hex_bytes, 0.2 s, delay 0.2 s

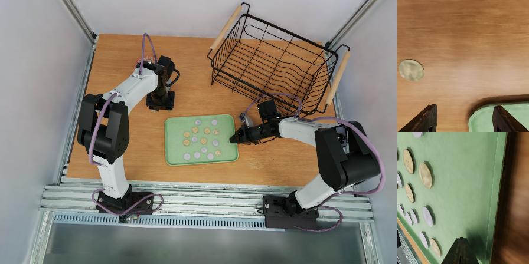R 150 809 229, -74 67 -7, 67 74 5, 0. L -132 775 352, -1 100 -3, 100 1 -4, 44. Camera 823, 1 95 31, 100 -1 0

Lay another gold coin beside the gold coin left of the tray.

7F27FE8017F27F480DFFF7AAA4E872810804A37863
